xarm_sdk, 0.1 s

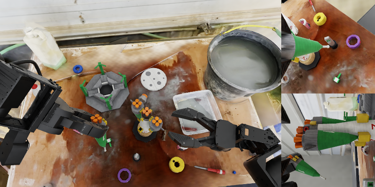R 307 -113 224, 32 95 1, -95 32 1, 57. L 303 98 270, 1 -51 -86, 69 62 -36, 42. Camera 155 -5 761, 44 -3 -90, -7 -100 0
right.set_servo_cartesian([306.9, -112.6, 223.7, 41.4, 89.2, 112.7])
right.set_gripper_position(453)
left.set_servo_cartesian([303.1, 98.3, 269.7, -157.3, 21.2, 140.5])
left.set_gripper_position(327)

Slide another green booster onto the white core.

right.set_servo_cartesian([306.9, -112.6, 223.8, 39.1, 89.2, 110.5])
right.set_gripper_position(459)
left.set_servo_cartesian([299.9, 80.1, 280.6, -159.6, 30.4, 139.5])
left.set_gripper_position(0)
